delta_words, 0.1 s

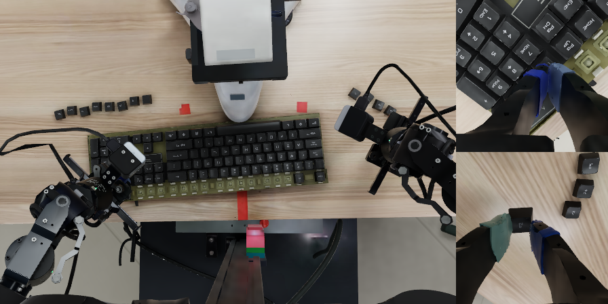R 234 791 73, 5 99 16, 45 -16 88, 15. L -218 814 4, 18 96 20, 71 1 -70, 0. Camera 853, -4 100 7, 100 4 0

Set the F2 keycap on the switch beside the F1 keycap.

R left 34 up 1 near 19 ccw 6 tipleft 1 close 4 L right 0
